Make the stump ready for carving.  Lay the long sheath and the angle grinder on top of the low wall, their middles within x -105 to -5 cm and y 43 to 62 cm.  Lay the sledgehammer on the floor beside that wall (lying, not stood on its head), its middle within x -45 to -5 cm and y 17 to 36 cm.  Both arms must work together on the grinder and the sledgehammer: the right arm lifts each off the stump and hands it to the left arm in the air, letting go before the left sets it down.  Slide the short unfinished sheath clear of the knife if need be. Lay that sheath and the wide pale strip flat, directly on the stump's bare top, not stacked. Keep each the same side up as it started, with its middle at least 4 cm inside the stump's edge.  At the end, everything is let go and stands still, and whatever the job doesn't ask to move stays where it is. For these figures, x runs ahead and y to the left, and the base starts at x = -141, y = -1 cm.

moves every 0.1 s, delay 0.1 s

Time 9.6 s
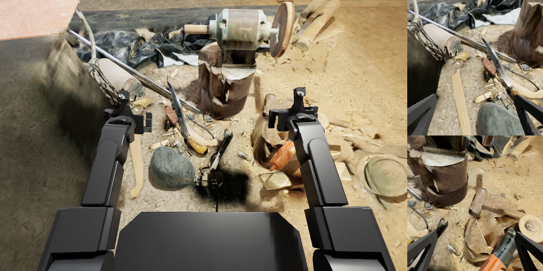C560 R575627352510554584599486497100e579605234 L439631352493556582599513499100e432605235

B519493501
B519493500
B519493500
B520494500
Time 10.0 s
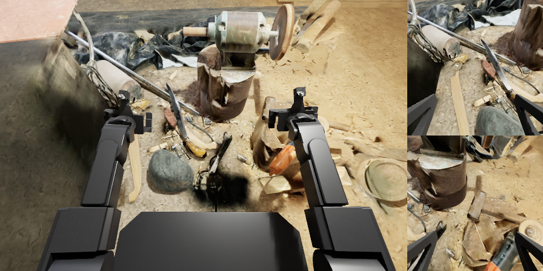C560 R573633352508554584599486499100e579611235 L438637350492556582599513501100e433611233

B520494500
B520494501
B520493501
B519493500
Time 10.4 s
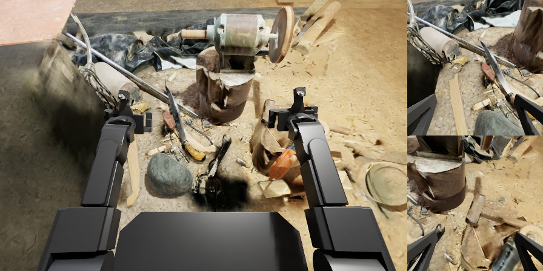C560 R572628352509554584599486499100e578605234 L437631350492556582599513501100e432605233

B519493500
B519493500
B519493500
B520493501
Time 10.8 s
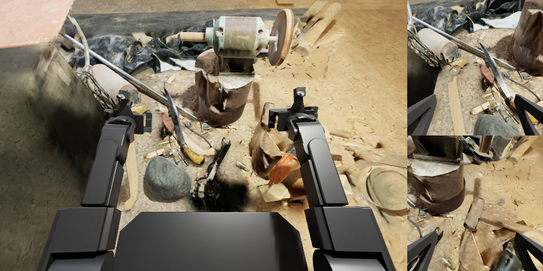C560 R576629352509554584599486498100e582606235 L440633351492556582599513501100e435606234

B520494501
B520494501
B520494500
B519493500
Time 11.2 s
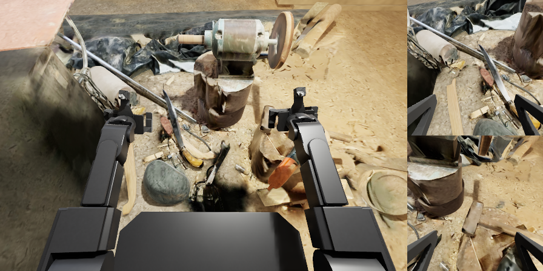C560 R571628351510554584599486497100e576605233 L436632351493556582599513499100e429605234

B519493500
B519493501
B519493501
B520494500
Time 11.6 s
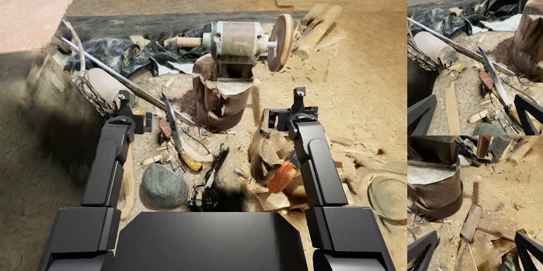C560 R572628353509554584599486499100e578605235 L437632351492556582599513501100e432605234

B515495500
B510497500
B506498500
hold
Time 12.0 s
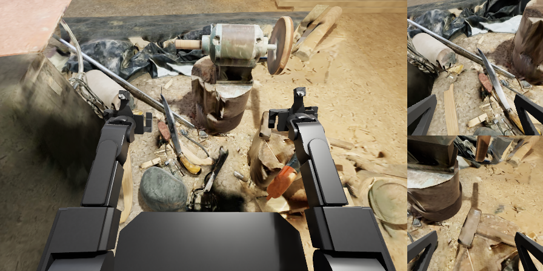C561 R576634354509554584599486498100e582611236 L441637352492556582599513500100e436611235

hold
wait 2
R503504494498503502493
R505508489495507503493
R509513481492512506500
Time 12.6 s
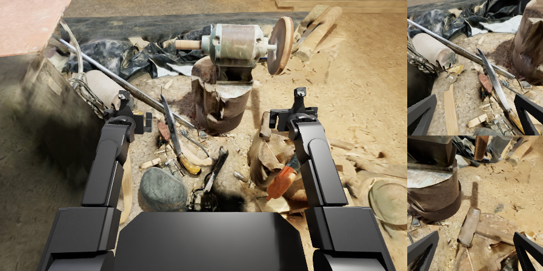C561 R579635352512557581599487494092e581611235 L441637352492556582599513500100e436611235

R506517473491515509500
R509523465488518511500
R512525462486521512500
R515523462486522511500
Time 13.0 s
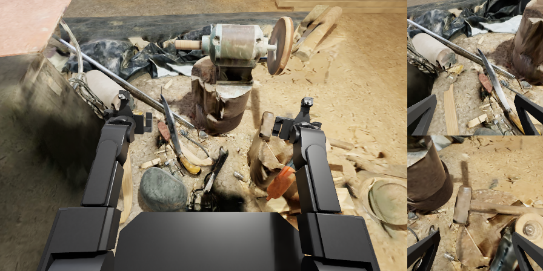C561 R584644340522573564595497470092e574613231 L441637352492556582599513500100e436611235

R514523463486522511500
R514524462486522511500
R513526463486521511500
R511524468488518509500e497500498
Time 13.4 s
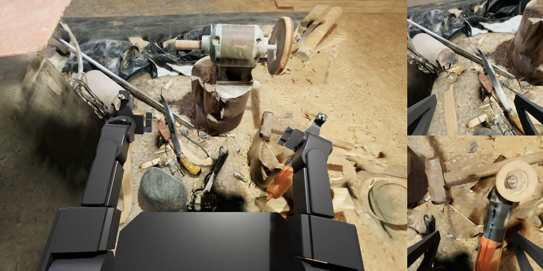C561 R591653325526588540581502442092e567614229 L441637352492556582599513500100e436611235

R509523472489515508500e503500500
R506518481491509505500
R508512487494506503500
R507508492496504501500
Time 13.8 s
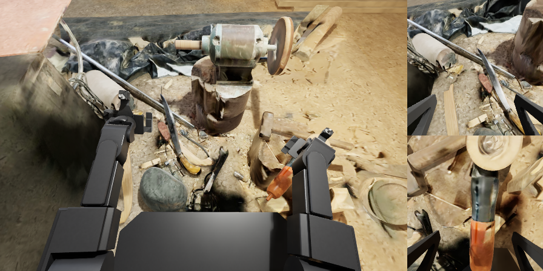C561 R592660316523594526571501430092e566614229 L441637352492556582599513500100e436611235

R506504495
R504503497
R504503498
R503503498
R504502498
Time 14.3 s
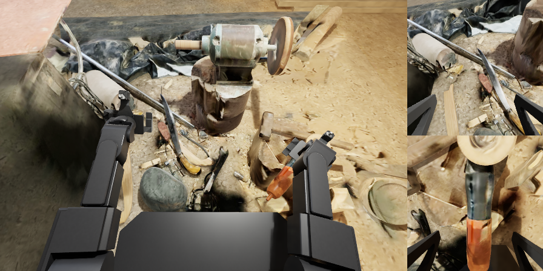C561 R592661315524594524570501428092e566614229 L441637352492556582599513500100e436611235

R504501499
R503500499
hold
hold
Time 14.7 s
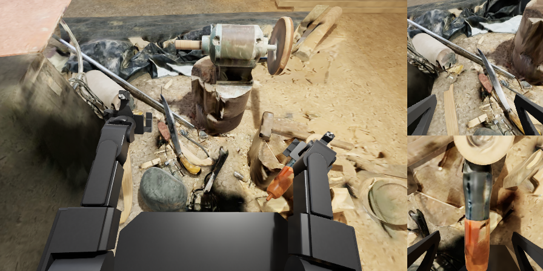C561 R593661315524594523570500428092e567614229 L441637352492556582599513500100e436611235

hold
R504508503
R507517506
R510530509
R511537512
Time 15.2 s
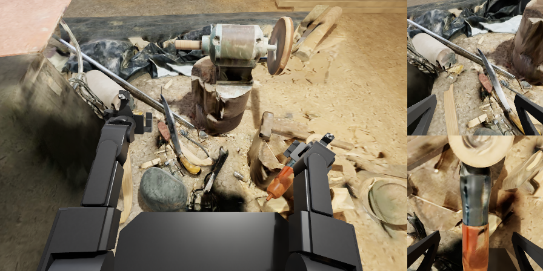C561 R596667317525594524569500428092e568614232 L441637352492556582599513500100e436611235

R510541509
R509541507e513496520
R505533504e511496516
R504525502
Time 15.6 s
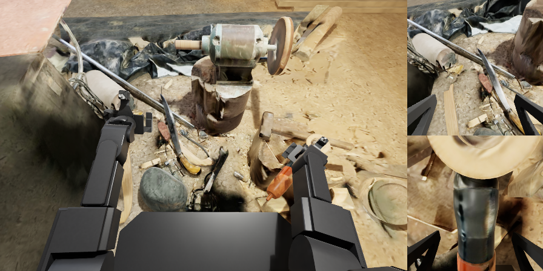C561 R602681320526594523569499427092e571613238 L441637352492556582599513500100e436611235

R498517504
R497514504
R499509503500500501460
R501504502500500501460
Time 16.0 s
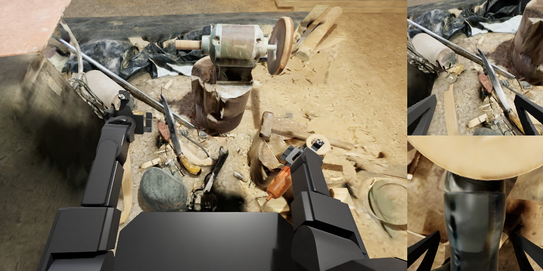C561 R602687321525594522570499428067e573612242 L441637352492556582599513500100e436611235

R500501502501500501460
R500499502501500501460
R500499502501500500460
R501499501501500500460
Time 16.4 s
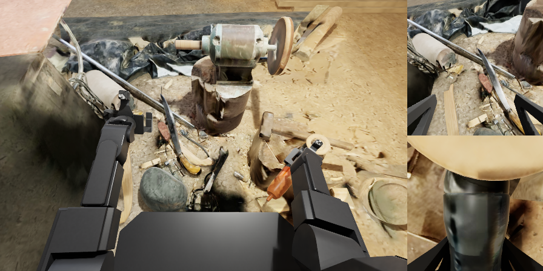C561 R601687322524594523570499429052e573612242 L441637352492556582599513500100e436611235

R500496501501500500460
R501492501
R500489502
R501485505
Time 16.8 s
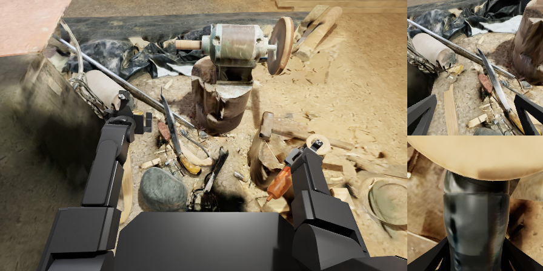C561 R601687321523595521570499428052e573612242 L441637352492556582599513500100e436611235

R501485507
R501486509503500499490
R501487510503500498490
R501488508503500498490
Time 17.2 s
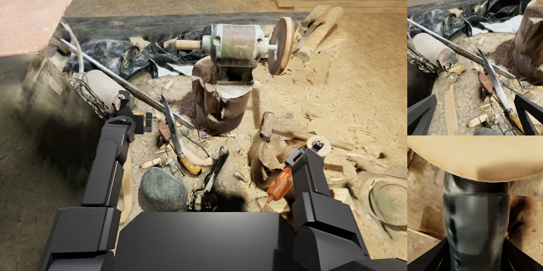C561 R601687320522595521569499428052e573612241 L441637352492556582599513500100e436611235

R501488509503499498490
R501488509503499498490
R501489510503500499490
R501489511504500499490
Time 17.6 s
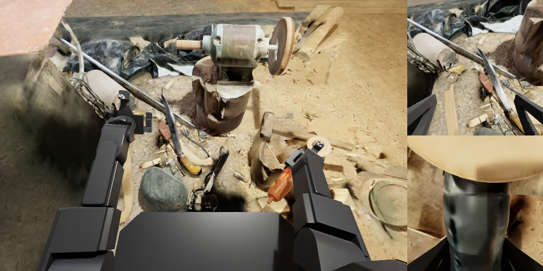C561 R601686319523595520569498428052e573612240 L441637352492556582599513500100e436611235

R501490511504499499490
R501490512504499499490
R502490512503500499490
R502491512503500499490
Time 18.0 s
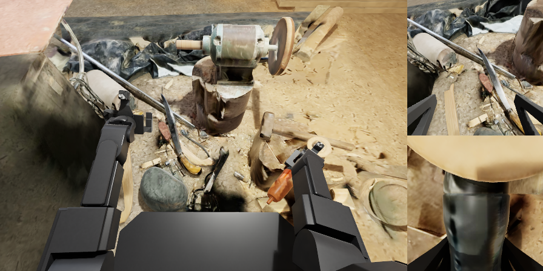C561 R601686319523595521569499428052e573612240 L441637352492556582599513500100e436611235

R501492511
R501494509
R501496506
R501498503
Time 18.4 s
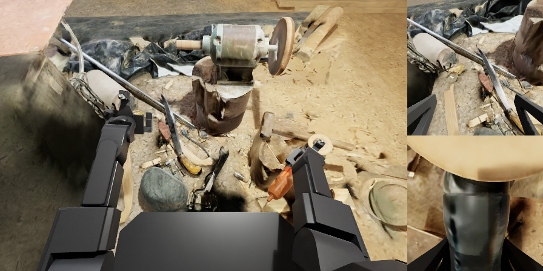C561 R601684321523595522569500428052e573612240 L441637352492556582599513500100e436611235

hold
hold
R501490500 L504496497500503496500
R500480500 L509493495501507493500
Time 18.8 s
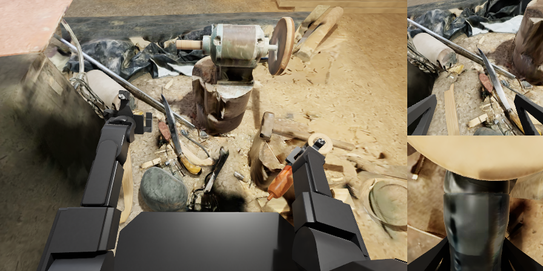C561 R601682321523595521570500428052e573612240 L444638352498557582600508497100e435611234

R501466501 L513486492502511489500
R501459499 L514481488502513486500
R499458498503499500490 L515475486503515484500
R498458498503498500490 L521473484503518480500
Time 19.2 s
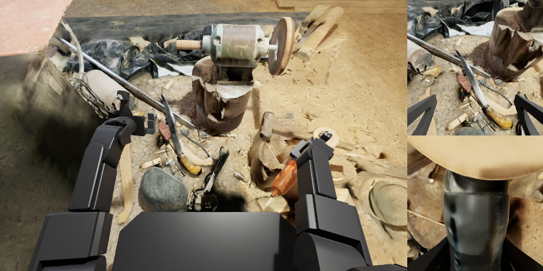C561 R600667322521595523570501429052e573613237 L455631347532551580595481474100e430610232

R491458498505495502490 L520475484503519481500
R486458499509493504490 L519477484503519481500
R473461498514488509490 L520480484501519481500
R462465497517485512490 L520485485500518481500
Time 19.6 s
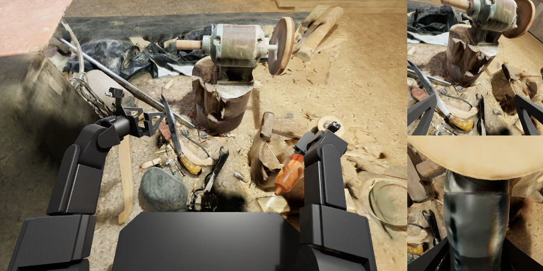C561 R593653323511593535576515437052e573613230 L464620340564534569576458450100e425608231

R455468495518484514490 L521483487501518480500
R453470495519484515490 L525483488501520480500
R452469496519483515490 L525485488500520481500
R453468496519483515490 L525486488500520481500
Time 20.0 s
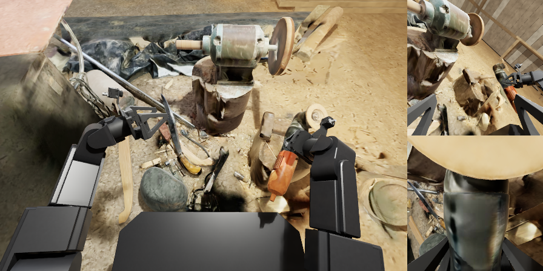C561 R571639324476577559583548470052e572613219 L476609333590502544536439429100e421606238

R454468496520484515490 L526487486500520481500
R453469496519483516490e503497482 L526488487499519481500
R450470495519482516490e505498488 L522491489500517485500
R448471495519481515490 L520493491500515488500
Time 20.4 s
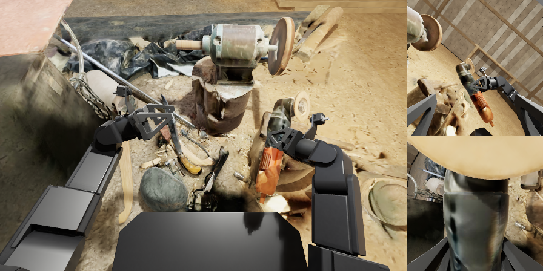C561 R554628324450554568574567502052e572613215 L485602327595477521502436423100e421604247

R451472496518482516490 L514495495499510491500
R453476496517482516490 L512498495500507495500
R453479497516482516490 L505498498500503497500
R451477500517482517490 L503501500
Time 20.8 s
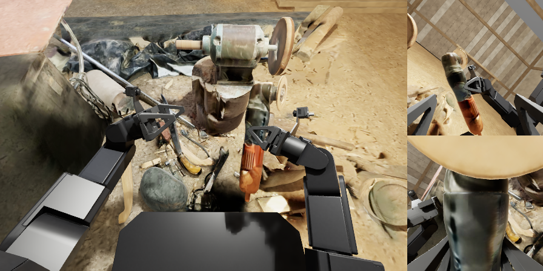C561 R534616322425524561555574539052e573613217 L488600325594468512488436424100e421602253

R451473502517482518490
R452472502517482518490
R459478502514485516490e498501534
R465483502510487515490e496500531
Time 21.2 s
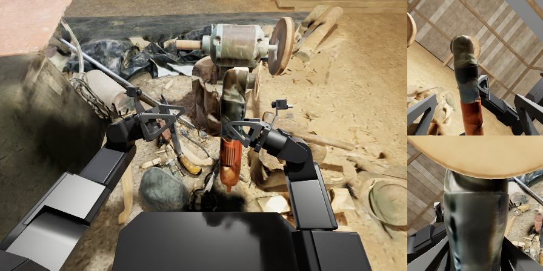C561 R516604323410494543528568568052e573613227 L488600325594468512488436424100e421602253

R476490500506490511490
R484494501503494509490
R492496502501498508490
R496497502499500507490
